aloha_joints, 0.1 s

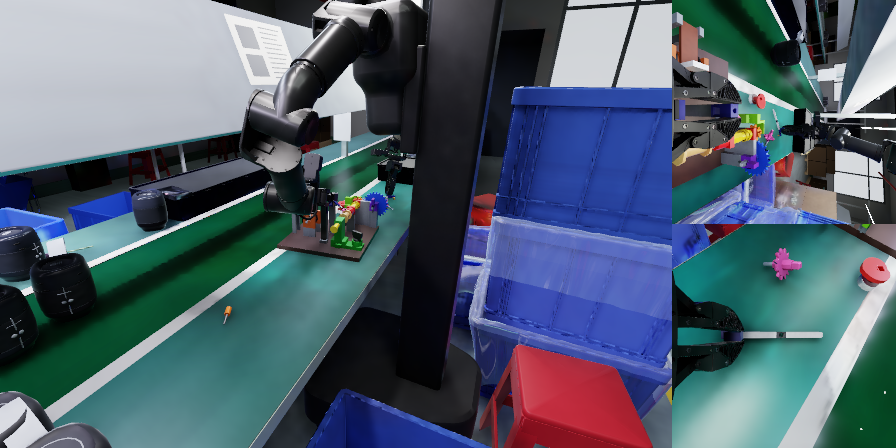R joints -16 -79 85 -63 -58 -10 42, 123 -540 30, 0 40 -92, 60 -74 -32, 14. L joints -16 59 -82 -99 20 -31 -13, 170 20 168, 10 -96 -27, -99 -11 0, 20. Camera -341 1039 533, 40 -83 -38, -90 -43 0
[-0.278, 1.037, -1.439, -1.731, 0.344, -0.534, -0.232, 0.19, -0.285, -1.373, 1.483, -1.096, -1.005, -0.166, 0.733, 0.13]

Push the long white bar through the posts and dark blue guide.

[-0.278, 1.037, -1.439, -1.731, 0.344, -0.534, -0.232, 0.00, -0.285, -1.373, 1.483, -1.096, -1.005, -0.166, 0.733, 0.00]
